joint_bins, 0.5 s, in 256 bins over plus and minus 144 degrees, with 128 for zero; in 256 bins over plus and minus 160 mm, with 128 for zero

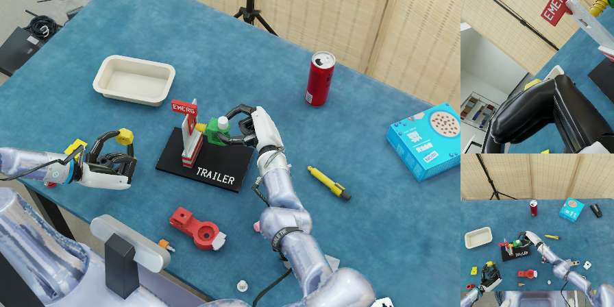R joints 50 -118 53 -57 -104 13 -318, 463 106 152, -27 96 -1, 96 27 1, 31, tips -24 93 115, -43 116 139, -31 76 72, -48 78 65, -63 79 55. L joints -19 -65 -4 -115 -101 -34 -5, 326 268 143, 92 38 -7, 17 -56 -81, 32, tips 10 93 116, 31 118 140, 28 79 84, 44 75 72, 59 76 62. Camera -125 -304 1135, 46 31 -83, 55 -83 0

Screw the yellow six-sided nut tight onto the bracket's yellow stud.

129 129 125 128 132 130 127 0 128 128 127 128 128 128 128 128 128 128 128 128 128 128 128 122 131 129 135 133 131 142 0 128 128 128 128 128 128 128 128 128 128 128 128 128 128 128
